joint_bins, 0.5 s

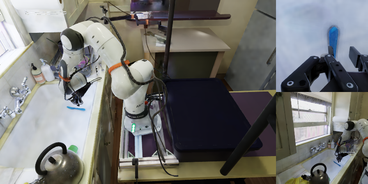R joints -34 48 0 -118 6 167 -27, 451 -311 -94, 1 1 -100, 23 97 1, 32. Camera -13 617 852, -1 -75 -67, -100 1 0

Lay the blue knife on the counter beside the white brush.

128 130 128 129 128 129 127 96
